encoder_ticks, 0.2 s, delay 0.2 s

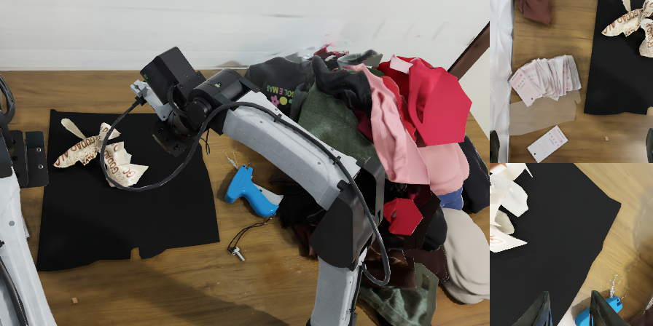R joints 35 112 108 -63 20 -6, 411 -16 192, 49 -7 -87, 50 -79 35, 28. L joints 14 77 99 -83 7 11, 278 279 313, 49 0 -87, 1 -100 1, 98. Camera -102 201 872, 49 -38 -78, -28 -92 27
2443,3324,3279,1332,2273,1980,28,2202,2926,3177,1098,2123,2174,98

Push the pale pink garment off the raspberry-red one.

2386,3201,3184,1319,2262,1969,30,2202,2926,3177,1098,2123,2174,98
